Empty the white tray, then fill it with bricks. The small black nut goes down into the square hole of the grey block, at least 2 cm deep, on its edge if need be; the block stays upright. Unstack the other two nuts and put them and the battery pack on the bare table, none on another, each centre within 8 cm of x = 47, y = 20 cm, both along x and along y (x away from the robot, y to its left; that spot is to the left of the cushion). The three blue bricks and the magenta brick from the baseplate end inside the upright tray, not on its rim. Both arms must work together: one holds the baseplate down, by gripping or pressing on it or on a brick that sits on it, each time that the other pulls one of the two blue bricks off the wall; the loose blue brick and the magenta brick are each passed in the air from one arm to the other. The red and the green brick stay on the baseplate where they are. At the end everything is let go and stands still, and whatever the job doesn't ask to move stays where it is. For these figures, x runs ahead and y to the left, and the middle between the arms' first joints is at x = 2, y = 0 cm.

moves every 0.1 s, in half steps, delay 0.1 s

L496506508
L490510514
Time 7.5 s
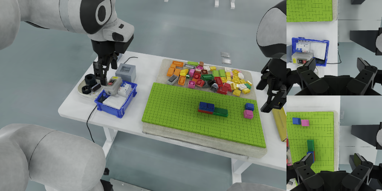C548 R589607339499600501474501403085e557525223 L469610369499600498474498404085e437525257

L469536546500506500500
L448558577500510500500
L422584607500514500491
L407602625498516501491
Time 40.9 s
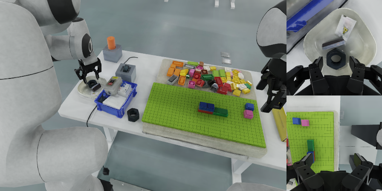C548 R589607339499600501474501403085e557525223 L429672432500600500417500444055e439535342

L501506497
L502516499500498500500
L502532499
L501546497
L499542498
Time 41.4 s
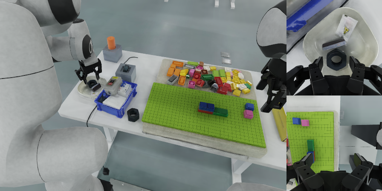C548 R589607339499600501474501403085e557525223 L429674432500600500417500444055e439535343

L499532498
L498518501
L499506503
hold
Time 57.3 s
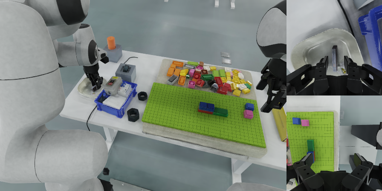C548 R588607339499600501474501403085e557525223 L434676425500600498575499433033e444534342

L501510508504504499466
L500510506502504499470
L501510502502502499479
L501506502500502500488
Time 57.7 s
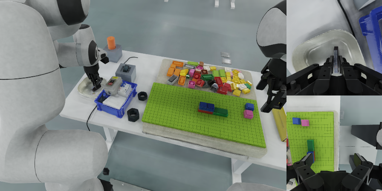C548 R588607339499600501474501403085e557525223 L434677426500600500574500432011e444534342

L500506500499500498490
L500506500499500498490
L500506500500500500490
L500506500
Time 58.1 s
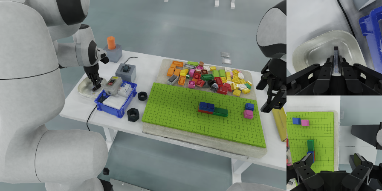C548 R588607339499600501474501403085e557525223 L434677426500600500573500432010e444534342

L500506500
L500506500
L500506500
L500502500
L500498500
L499476498
L499456496
L500434494
L499414492
L499416490
L497428486
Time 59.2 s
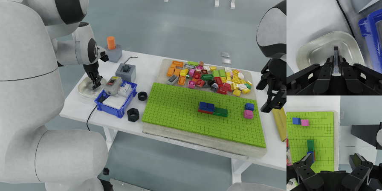C548 R588607339499600501474501403085e557525223 L434673427500600501573500432010e444533341

L497448484
L497462480
L497472480
L497472480
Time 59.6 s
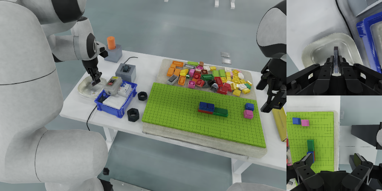C548 R588607339499600501474501403085e557525223 L435669428501600501573500432010e444531338

L495472480
L495472480
L496474482
L495478487
L497486491
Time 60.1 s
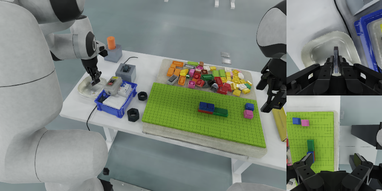C548 R588607339499600501474501403085e557525223 L434666426501600500573499432010e444530336

L498494494
hold
L501506502
L501506504
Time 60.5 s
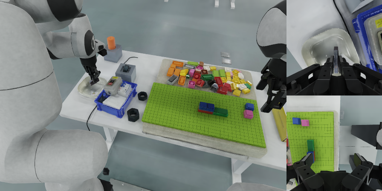C548 R588607339499600501474501403085e557525223 L434665425500600500573500431010e444528334

L500506506
L500504506
L500504506
L500504506
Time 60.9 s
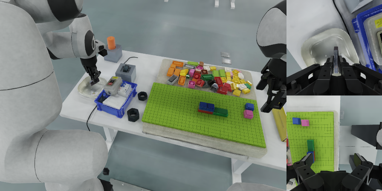C548 R588607339499600501474501403085e557525223 L434665425500600500573500432010e444528334

L500504506
L498504507
R499506504503494501500 L498496507
R501512510505488502500 L498486507
R502540531518464511500 L500444506
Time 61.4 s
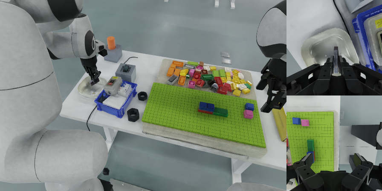C548 R589607339499600501475501403085e558525223 L434665425500600500573500432010e444528334

R501564552531440517500 L501406504
R499592570543418526460 L527360487499514498490
R497608579548406530460 L553328469499528498490
R497616585551400531460 L598322441499552498490
